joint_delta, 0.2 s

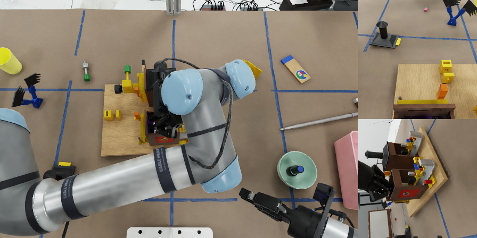R joints -9 -100 112 5 52 102, 208 -195 175, 47 77 -43, -22 -36 -90, 27. L joints -25 -162 -71 -43 -94 202, 412 50 153, -3 63 -77, 100 6 0, 25. Camera 187 -18 796, 35 -1 -94, 0 -100 1

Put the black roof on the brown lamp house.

R500500500500500500501 L496453521527500492499
